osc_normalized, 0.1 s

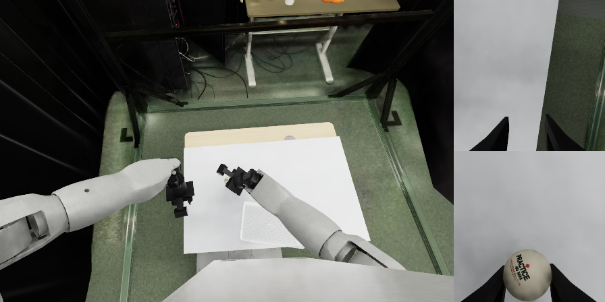R 433 47 67, 25 43 -87, 87 -49 0, 39. L 327 228 143, -35 -6 -93, -18 98 0, 32. Base. Camera 159 56 1043, 40 0 -92, -3 -100 -1

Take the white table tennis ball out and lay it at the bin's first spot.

[-0.013, 0.010, -0.051, 0.002, 0.007, 0.000, 0.23, 0.003, 0.000, 0.002, 0.000, 0.000, 0.000, 0.27, 0.000, 0.000, 0.000]
